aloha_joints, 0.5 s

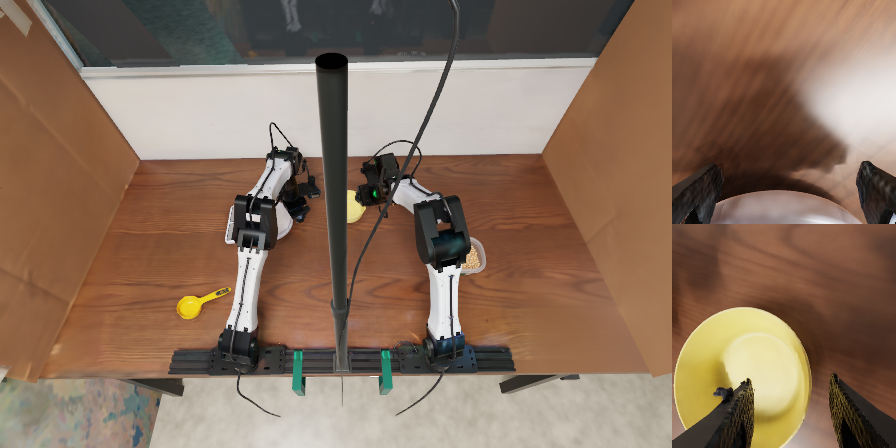R joints 13 122 88 -22 -16 0, 508 -82 73, 46 38 -80, 32 -91 -25, 44. L joints -10 149 135 -77 3 49, 489 156 21, -3 -4 -100, -86 -50 4, 83. Camera -193 4 959, 56 1 -83, 0 -100 -1
[-0.183, 2.601, 2.361, -1.344, 0.056, 0.859, 0.90, 0.235, 2.123, 1.534, -0.381, -0.275, 0.000, 0.47]

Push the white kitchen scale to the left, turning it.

[-0.130, 2.480, 2.141, -1.299, -0.053, 0.874, 0.89, 0.235, 2.123, 1.534, -0.381, -0.275, 0.000, 0.47]
